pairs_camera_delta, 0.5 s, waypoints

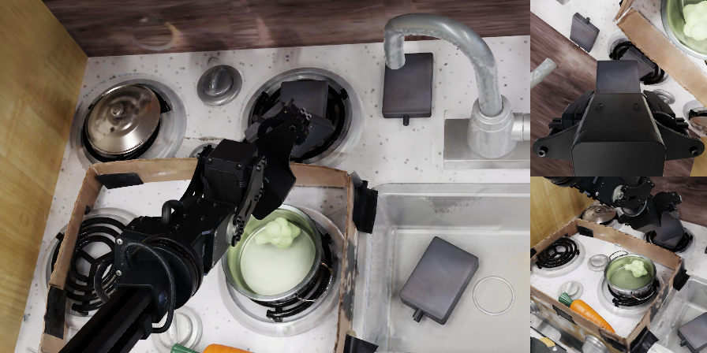R 5 -35 683, 29 -42 86, -69 54 49, 48. Camera 705, -26 -42 -87

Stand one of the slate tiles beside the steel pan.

position x=+2 y=+21 z=-8 rotation rx=+4.8 ry=-8.1 rz=+19.6 grip=-7
